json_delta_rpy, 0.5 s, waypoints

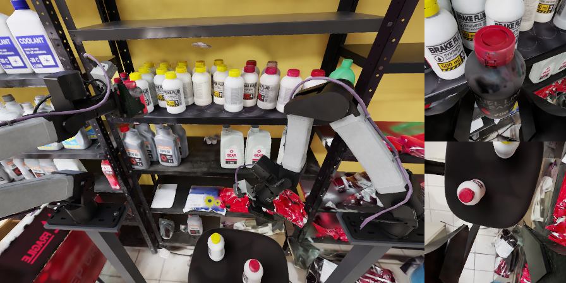R 143 -105 -290, -8 52 -85, 100 7 -5, 69. L 283 314 101, 90 -43 -8, -43 -90 1, 52. Camera -293 4 375, 80 8 -59, 7 -100 -4

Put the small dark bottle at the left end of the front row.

{"right": {"position": {"x": 11.7, "y": 102.5, "z": -108.1}, "rotation": {"roll": 1.5, "pitch": -2.6, "yaw": -3.2}, "grip": 0.80}, "left": {"position": {"x": 53.4, "y": 105.4, "z": -8.4}, "rotation": {"roll": 0.3, "pitch": -0.8, "yaw": 25.9}, "grip": 0.12}}
